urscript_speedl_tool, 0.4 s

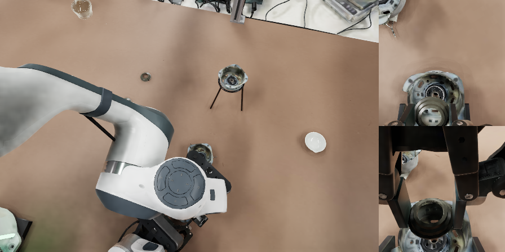R -21 732 52, 53 65 54, 72 0 -70, 77. L -12 685 61, 0 100 1, 71 0 -70, 39. Camera 757, 0 92 39, 100 0 0

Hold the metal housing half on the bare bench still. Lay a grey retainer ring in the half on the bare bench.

speedl(in_tool([-0.001, -0.001, -0.001, 0.00, 0.00, 0.00]), a=5) # right
rq_move(70) # right
speedl(in_tool([-0.001, 0.000, 0.018, -0.01, -0.01, -0.01]), a=5) # left
rq_move(255) # left
